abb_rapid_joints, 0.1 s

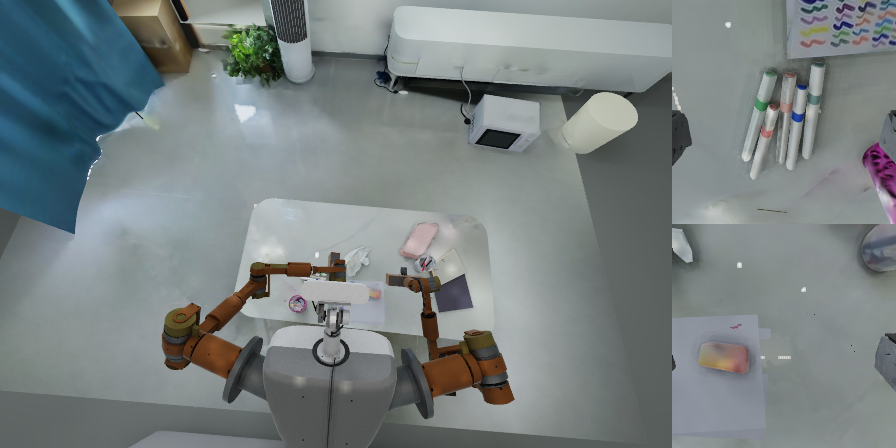R joints 142 -84 -87 -117 2 107 16, 324 -293 235, 27 0 -96, -1 -100 0, 84. L joints -2 93 -10 -65 -43 92 5, 334 44 124, -2 18 -98, -100 0 2, 77. Camera 77 -2 1591, 34 2 -94, 8 -100 1
T_ROB_R: MoveAbsJ [141.7,-83.7,-86.6,-117.1,1.7,106.6,15.8], vmax, fine, tool0;
T_ROB_R: g_MoveTo 84.0;
T_ROB_L: MoveAbsJ [-1.6,93.4,-10.5,-64.9,-43.4,92.0,5.1], vmax, fine, tool0;
T_ROB_L: g_MoveTo 76.9;

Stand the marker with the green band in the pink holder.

T_ROB_R: MoveAbsJ [141.5,-83.9,-87.0,-117.0,1.6,106.6,15.9], vmax, fine, tool0;
T_ROB_L: MoveAbsJ [-1.6,93.3,-10.5,-64.9,-43.1,91.8,5.0], vmax, fine, tool0;
T_ROB_L: g_MoveTo 71.4;
